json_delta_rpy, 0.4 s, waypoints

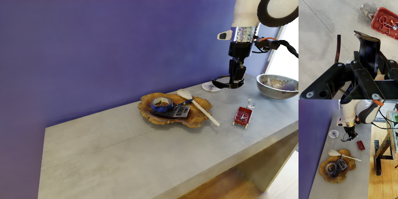R 476 170 132, -10 4 -99, -74 67 10, 31. Camera 136 757 436, 74 -41 -54, -50 -87 -2

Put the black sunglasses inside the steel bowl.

{"arm": {"position": {"x": -40.8, "y": -172.3, "z": 3.8}, "rotation": {"roll": -0.8, "pitch": -3.8, "yaw": 0.6}, "grip": 0.00}}
